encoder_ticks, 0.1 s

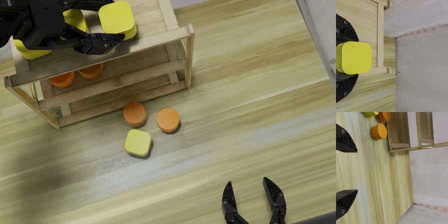R joints 35 -27 54 -94 -11 -30 -66, 140 -141 104, 84 -21 -50, -25 -97 0, 67. L joints -48 35 -50 -92 17 30 -65, 479 5 318, -5 -77 -63, -100 7 0, 54. Camera 160 28 979, 20 -8 -98, -37 -93 0
2444,1744,2660,973,1920,1707,1301,67,1500,2442,1484,996,2240,2386,1305,54

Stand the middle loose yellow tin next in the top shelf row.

2444,1744,2660,973,1920,1707,1301,68,1476,2423,1474,1082,2223,2335,1279,12
